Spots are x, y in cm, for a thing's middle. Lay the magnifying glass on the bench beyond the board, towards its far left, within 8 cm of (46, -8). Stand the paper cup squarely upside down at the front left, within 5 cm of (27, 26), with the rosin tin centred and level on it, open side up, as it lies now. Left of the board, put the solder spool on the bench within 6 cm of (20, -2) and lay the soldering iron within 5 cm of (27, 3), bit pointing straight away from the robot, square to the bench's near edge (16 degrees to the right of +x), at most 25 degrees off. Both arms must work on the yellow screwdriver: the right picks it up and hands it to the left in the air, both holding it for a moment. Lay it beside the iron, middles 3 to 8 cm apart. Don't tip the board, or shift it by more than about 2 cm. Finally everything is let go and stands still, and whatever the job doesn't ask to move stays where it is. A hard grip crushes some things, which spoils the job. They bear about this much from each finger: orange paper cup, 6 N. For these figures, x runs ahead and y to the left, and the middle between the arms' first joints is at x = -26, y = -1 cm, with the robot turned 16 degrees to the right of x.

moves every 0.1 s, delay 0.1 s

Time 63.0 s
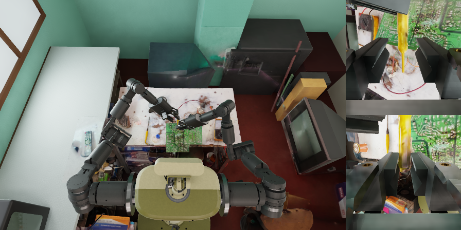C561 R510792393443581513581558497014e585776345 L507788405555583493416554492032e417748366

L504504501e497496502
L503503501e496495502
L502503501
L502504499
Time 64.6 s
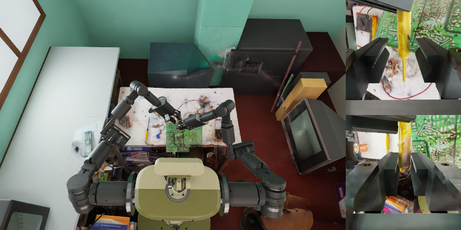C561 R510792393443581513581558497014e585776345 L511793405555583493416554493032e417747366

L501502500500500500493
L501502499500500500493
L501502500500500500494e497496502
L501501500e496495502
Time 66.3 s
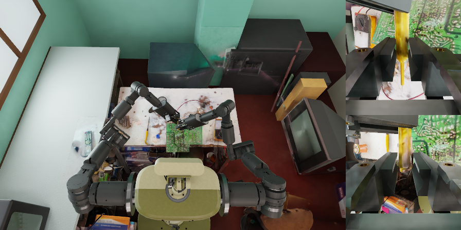C561 R510792393443581513582558497032e585776345 L511795405555584493416554493013e416747366

R500500500
hold
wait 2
R508490498500500500507
R515480497500500500507
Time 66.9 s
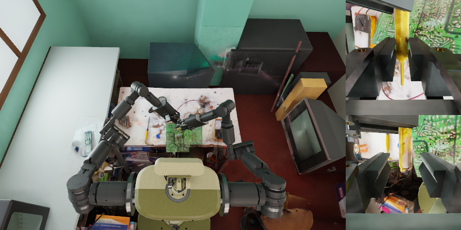C561 R511790392443581513581558497036e585775347 L511795405555584493416554493013e416747366

R521470497500500500506
R524464497
R525461497
R526461497e514475519
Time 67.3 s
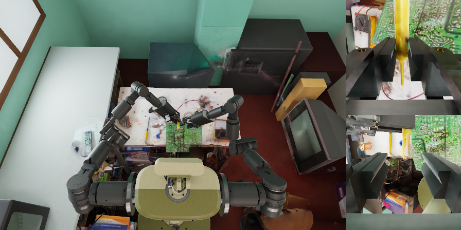C561 R520776390443581513581558497040e587769352 L511795405555584493416554493013e416747366

R515477499e512485512
R505494501
hold
hold
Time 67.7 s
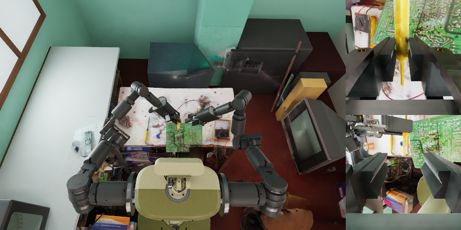C561 R525770390443581513581558497040e590764355 L511795405555584493416554493013e414748366

L487511503501501504490e496503499
L451539508504503513490e485513497
L408567512507505523490e471524493
L376579511507506530490e462531489
L367572504505505532490e462530487
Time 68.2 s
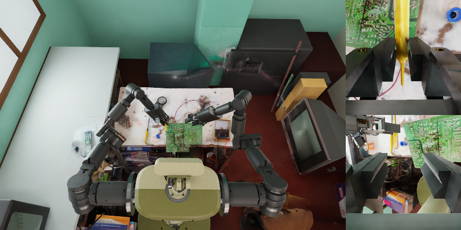C561 R525770390443581513581558497040e590764355 L477818409527596498404527503013e407754364

L382554498502504528490e467525486
L423530496500503518490e479515491
L470511498500501507490e491506496
L495502500
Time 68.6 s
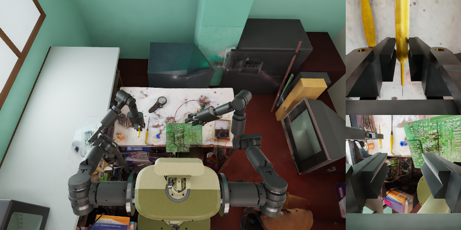C561 R525770390443581513581558497040e590764355 L443833409499600499400499507013e397761360

hold
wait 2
L501506500
L501512500
L500514499
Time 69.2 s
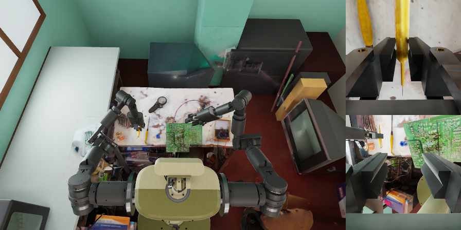C561 R525770390443581513581558497040e590764355 L443835409500600500400500508013e397762360

L500514499
L500515500
L500511500e495498501
L500506500e494495502
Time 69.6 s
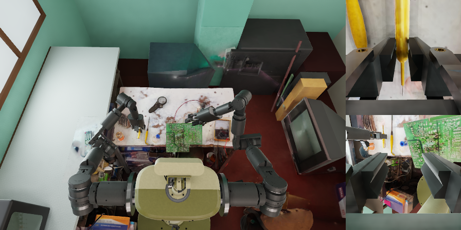C561 R525770390443581513581558497040e590764355 L444841408500600499400500508013e397764359

L499503500
L500502500500500500514
L500501500500500500513
L500500500500500500512
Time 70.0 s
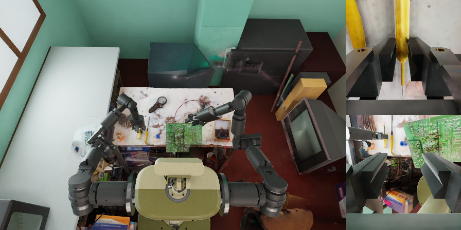C561 R525770390443581513581558497040e590764355 L443841409500600500400500508021e396763359

hold
hold
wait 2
L500488500
L500476500
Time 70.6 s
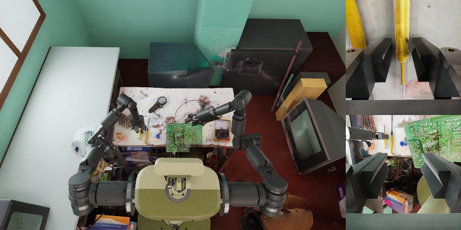C561 R525770390443581513581558497040e590764355 L443840408499600499400499508024e396762360

L500464501
L499458501
L500455501
L500455500
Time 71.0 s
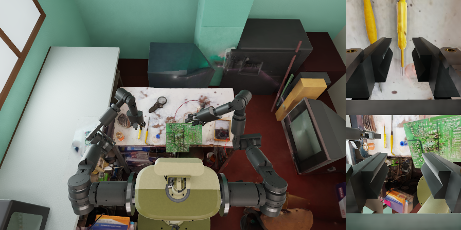C561 R525770390443581513581558497040e590764355 L443823409499600499400499508024e395756363

L501473501
L500492501
hold
hold
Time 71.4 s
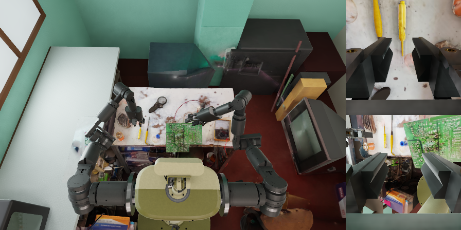C561 R525770390443581513581558497040e590764355 L443816409500600500400500508024e395752364

hold
hold
hold
hold
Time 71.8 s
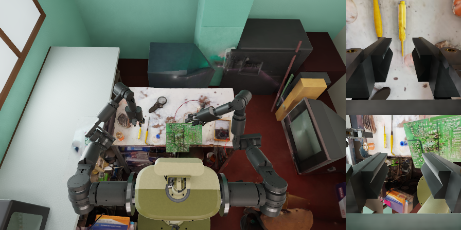C561 R525770390443581513581558497040e590764355 L443816409500600500400500508024e395752364

hold
hold
hold
hold
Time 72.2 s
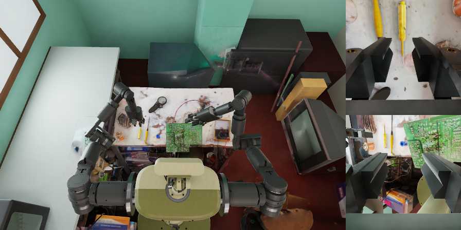C561 R525770390443581513581558497040e590764355 L443816409500600500400500508024e395752364

hold
hold
hold
hold
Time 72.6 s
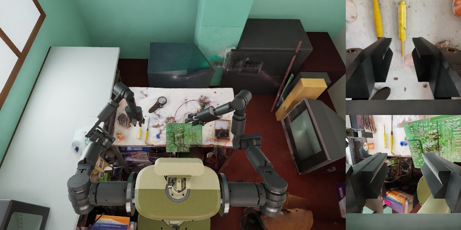C561 R525770390443581513581558497040e590764355 L443816409500600500400500508024e395752364

done
